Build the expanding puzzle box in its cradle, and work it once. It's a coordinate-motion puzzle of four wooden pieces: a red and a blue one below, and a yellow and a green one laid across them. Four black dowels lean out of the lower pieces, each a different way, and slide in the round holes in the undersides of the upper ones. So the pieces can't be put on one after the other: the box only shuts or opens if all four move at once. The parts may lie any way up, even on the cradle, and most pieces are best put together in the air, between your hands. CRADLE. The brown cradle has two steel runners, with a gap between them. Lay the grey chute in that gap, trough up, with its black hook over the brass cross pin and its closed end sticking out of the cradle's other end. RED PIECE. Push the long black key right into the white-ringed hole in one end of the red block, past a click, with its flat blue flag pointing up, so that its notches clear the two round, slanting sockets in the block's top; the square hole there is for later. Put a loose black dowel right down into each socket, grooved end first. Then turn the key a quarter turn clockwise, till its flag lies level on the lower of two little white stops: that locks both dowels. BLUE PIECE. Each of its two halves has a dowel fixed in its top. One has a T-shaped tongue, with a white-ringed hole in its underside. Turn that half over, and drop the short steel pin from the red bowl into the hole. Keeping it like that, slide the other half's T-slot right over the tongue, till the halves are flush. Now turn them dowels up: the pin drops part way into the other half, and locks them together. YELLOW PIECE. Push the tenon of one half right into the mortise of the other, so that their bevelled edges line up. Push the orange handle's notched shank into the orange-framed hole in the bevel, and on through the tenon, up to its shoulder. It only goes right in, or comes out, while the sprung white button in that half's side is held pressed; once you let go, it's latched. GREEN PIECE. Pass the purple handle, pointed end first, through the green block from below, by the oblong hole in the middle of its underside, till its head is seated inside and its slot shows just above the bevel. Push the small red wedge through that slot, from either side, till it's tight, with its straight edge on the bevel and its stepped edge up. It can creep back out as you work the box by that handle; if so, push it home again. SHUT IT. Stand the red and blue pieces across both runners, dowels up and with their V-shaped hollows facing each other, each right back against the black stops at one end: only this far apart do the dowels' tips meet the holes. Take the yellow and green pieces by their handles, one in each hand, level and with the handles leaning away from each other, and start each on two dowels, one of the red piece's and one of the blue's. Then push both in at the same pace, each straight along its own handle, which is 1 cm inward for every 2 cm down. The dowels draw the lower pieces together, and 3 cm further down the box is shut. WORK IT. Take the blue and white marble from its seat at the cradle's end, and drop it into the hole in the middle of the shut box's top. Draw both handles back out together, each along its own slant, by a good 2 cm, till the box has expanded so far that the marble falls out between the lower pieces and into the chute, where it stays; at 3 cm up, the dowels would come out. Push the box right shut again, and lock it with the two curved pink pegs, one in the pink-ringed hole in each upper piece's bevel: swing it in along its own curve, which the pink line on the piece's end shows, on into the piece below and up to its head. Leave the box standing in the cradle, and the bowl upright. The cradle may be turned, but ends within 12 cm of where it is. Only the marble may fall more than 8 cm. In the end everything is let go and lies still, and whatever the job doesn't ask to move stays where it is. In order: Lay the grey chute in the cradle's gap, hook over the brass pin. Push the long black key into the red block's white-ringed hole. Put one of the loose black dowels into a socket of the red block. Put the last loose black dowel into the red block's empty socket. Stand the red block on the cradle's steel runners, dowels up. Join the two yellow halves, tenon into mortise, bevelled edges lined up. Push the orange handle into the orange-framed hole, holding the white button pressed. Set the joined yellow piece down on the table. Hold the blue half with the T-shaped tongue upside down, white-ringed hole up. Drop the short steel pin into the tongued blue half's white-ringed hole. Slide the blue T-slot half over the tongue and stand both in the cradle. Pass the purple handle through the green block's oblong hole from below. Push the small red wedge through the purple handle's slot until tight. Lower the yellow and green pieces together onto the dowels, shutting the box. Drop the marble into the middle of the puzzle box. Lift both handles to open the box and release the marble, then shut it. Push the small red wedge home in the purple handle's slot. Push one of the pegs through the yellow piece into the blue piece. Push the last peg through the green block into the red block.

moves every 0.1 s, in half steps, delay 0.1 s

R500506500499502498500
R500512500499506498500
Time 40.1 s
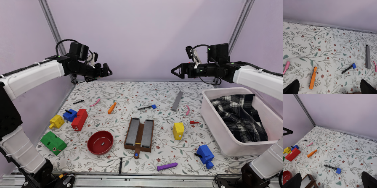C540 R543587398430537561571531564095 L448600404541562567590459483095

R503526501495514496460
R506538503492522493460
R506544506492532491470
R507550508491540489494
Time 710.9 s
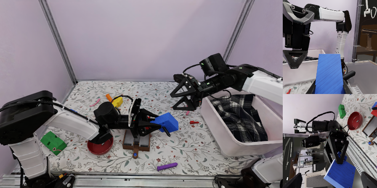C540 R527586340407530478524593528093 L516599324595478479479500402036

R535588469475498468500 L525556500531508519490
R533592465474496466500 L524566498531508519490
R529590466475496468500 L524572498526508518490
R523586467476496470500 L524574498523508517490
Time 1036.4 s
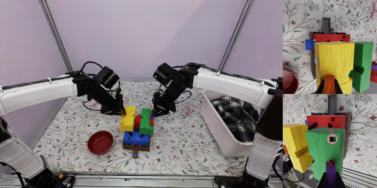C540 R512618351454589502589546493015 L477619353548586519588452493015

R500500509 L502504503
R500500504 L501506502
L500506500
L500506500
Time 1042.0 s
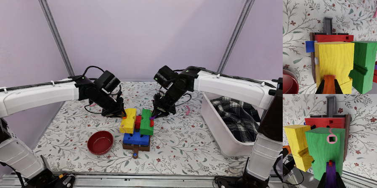C540 R513621352453588504588547493015 L477623353548586520588453492015

R496506500
R495506498 L501502497
R494506501
R494508501
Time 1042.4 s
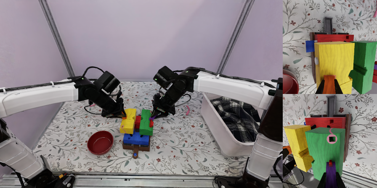C540 R512621351453588504588547493015 L477624352548585521588453492015

R494508501 L502502499
R494510501 L502504499
R497514502 L504504500
R497516502 L504506500
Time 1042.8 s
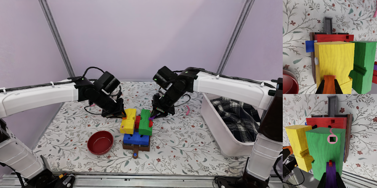C540 R511621351453588505588548493015 L477624352548585521588453491015

R497516502 L504508500
R494516501 L506510499
R494516501 L506510499
R494516501 L506512499
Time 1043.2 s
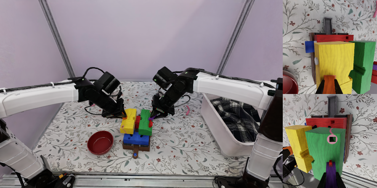C540 R511622352453588505588548493015 L478624352548585521588453491015

R496516500 L506512499
R496514500 L506512499
R496514500 L505510497
R496514500 L505510497
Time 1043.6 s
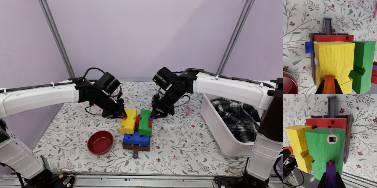C540 R511622352453588505588548493015 L478624353548585522588453491015

R496514500 L505510497
R496514500 L505510497
R496514500 L505510497
R496514500 L505508497
R496512500 L503508498
R496512500 L503506498
R496512500 L503506498
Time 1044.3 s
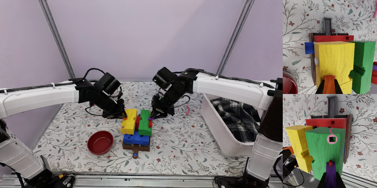C540 R511622352453588505588547492015 L478625352548585522588453491015

R496512500 L503506498
R496512500 L503506498
R496512500 L502506499
R496512500 L502506499
R497510502 L503506498
R498508501 L503506498
R500506500 L504506500
R502500499 L503504501
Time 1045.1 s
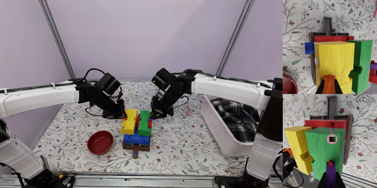C540 R511623352453588505588547492015 L478625352548585522588453491015

R502500499 L503504501
L503504501
L503504501
L503504501
L503504501
L503504501
L503504501
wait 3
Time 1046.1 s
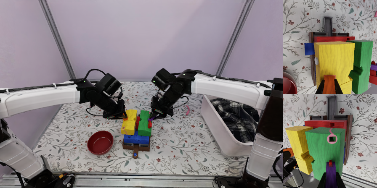C540 R511624352453588505588547492015 L478626352548585521588453492015

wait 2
R499502498 L497498504
R497504499 L496500505
R496506500 L499504503
R496508500 L503506501
R494510501 L504508500
R493510499 L503510501
R493510499 L503510501
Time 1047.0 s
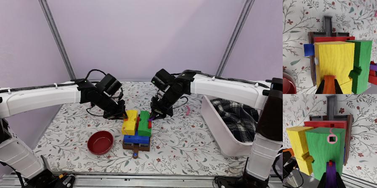C540 R510624352453588505588547492015 L479626352548585521588453492015

R493510499 L504512500
R493510499 L504512500
R493512499 L504512500
R493512499 L505512502
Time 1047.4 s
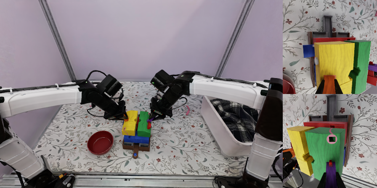C540 R510625352453588505588547492015 L479627352548585520588452492015

R491512500 L505514502
R491512500 L505514502
R491512500 L505512502
R493510499 L505512502
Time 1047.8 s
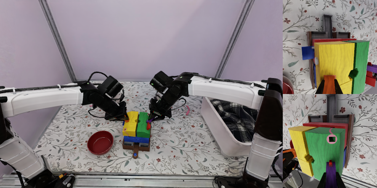C540 R509627352453588504588547492015 L480629352548585520588452492015

R494510501 L505512502
R494512501 L503514498500500500490
R495516498501500497490 L501518497499500503490
R495518498 L499518494
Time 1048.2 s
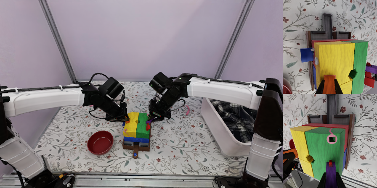C540 R508628352453588504588547492015 L481630352548585520588452492015

R498520497 L498520492496500505490
R498524497497500495490 L496524489494502506490
R499528494497500495490 L496528484492502507490
R499532494496498493490 L495532482491502508490
R500536491496498493490 L493536479489502509490
R501540490495498491490 L491542475487504510490
R500546488494498490490 L492546473486504512490
R500548488494498490490 L490550469486504512490
R501552486493498488490 L489554467484504513490
R503558485492498486490 L487560464481506515490
R502562483492498486490 L486564459479506516490
R504564482491498484490 L486566458479506516490
R504564482489498485490 L486566458479506516490
R504564482491498484490 L486566458479506516490
R503560485492498486490 L486562462481506515490
R504556486493498488490 L486556467483504514490
R503550489493498488490 L487552468484504513490
R500500500500500500490 L500500500500500500490
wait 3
R500502500500500500520 L500502500500500500520
R499502498500500500520 L499502498500500500520
R500502500500500500518 L499502498500500500518
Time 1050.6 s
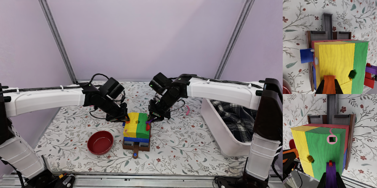C540 R508628352453588504588548493024 L481630352549585519587452492025

R503506498 L495506498
R507506496 L490508499
R508508498 L490508499499498507500
R510508497499500494500 L488508500499498507500
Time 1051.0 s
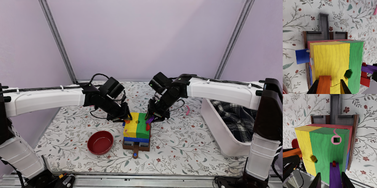C540 R507628352451587505587549493033 L482630352551584519586450491034

R510508497499500494500 L488508500499498507500
R510508497499500494500 L488508500499498507500
R510508497499502494500 L488508500499498507500
R510508497499502494500 L488508500499498507500
R510508497499502494500 L488508500499498507500
R510508497499500494500 L488508500499498507500
R510508497499500494500 L488508500499498507500
R510508497499500494500 L492506502
R510508497499502494500 L497502502
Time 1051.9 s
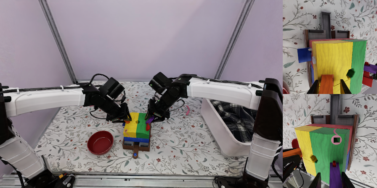C540 R507628352451587505587549493033 L481631351549585518587451492034

R510508497499502494500 L497500502
R510508497
R509508495 L499496503
R509508495 L499496503
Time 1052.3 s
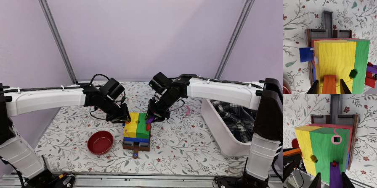C540 R507628352451587504587549493033 L481631351548586518588452492034

R507506496 L500496504
R508506498 L502496503
R509506500 L502496503
R508506498 L502496503
R507506501 L501496502
R507506501 L501496502
R507506501 L501496502
R506506499 L501496502
R506506499 L501496502
R507506501 L501496502
R507504501 L501496502
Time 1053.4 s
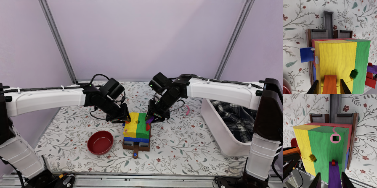C540 R507628351452587504587548493033 L481631351548586518588453492034

R506504499 L501496502
R507500501 L498492501
R510496501 L496486500
R516484500 L488470495
R521472500 L480456493
R526456501 L471436489
R528438505 L462420485505504497500
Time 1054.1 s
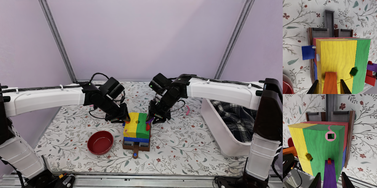C540 R509629350454589502589546492033 L480630350547587518588454493034

R527424508505500504500 L462420478504510500500
R528416509507500508500 L463430475504516503500
R525424509508500507500 L475452464502528508500
R523436503507498505500 L484470454501538511500
